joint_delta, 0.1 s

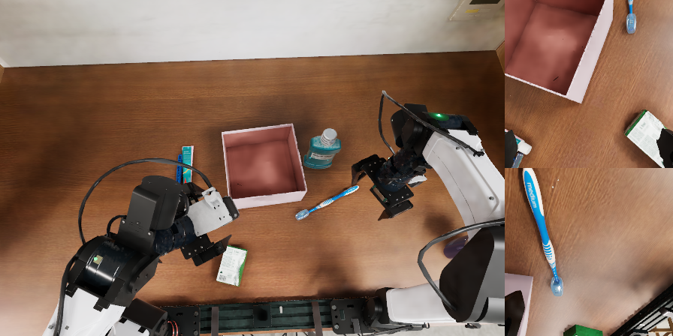R joints -7 96 71 -77 -11 59, 245 -247 122, -21 24 -95, -90 -42 10, 95. L joints -25 53 47 -48 17 36, 204 95 199, 38 -50 -78, -89 -43 -16, 94. Camera 66 22 794, 37 -1 -93, -4 -100 -1

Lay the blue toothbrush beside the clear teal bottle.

R495492499499515498501 L500500500500500500501
